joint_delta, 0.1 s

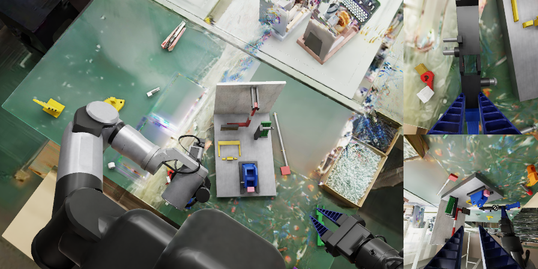R joints 0 -54 -12 -113 -97 76 21, 319 -225 208, 25 65 -72, -96 23 -12, 27. L joints -49 48 -77 -127 38 88 -24, 230 131 45, 19 6 -98, 35 -94 1, 22. Camera 118 25 1130, 24 15 -96, 53 -85 0

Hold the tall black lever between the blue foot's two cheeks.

R500500500500500500500501 L505489490524487485507478
